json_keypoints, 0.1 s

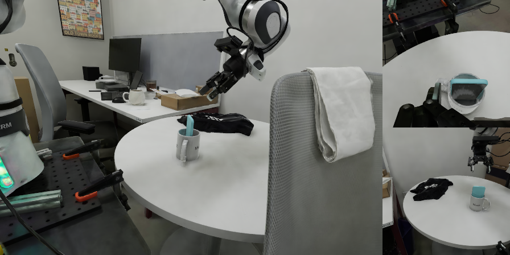R 521 -48 222, -66 31 -68, 43 90 -1, 88. Camera 80 -521 342, 60 72 -34, 78 -62 6
{"arm": {"points": [601.1, -84.6, 303.9, 498.3, -96.7, 222.6, 544.2, 1.0, 221.7]}}

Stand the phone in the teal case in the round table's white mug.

{"arm": {"points": [598.6, -80.8, 307.7, 493.0, -88.2, 229.5, 541.4, 8.3, 229.5]}}
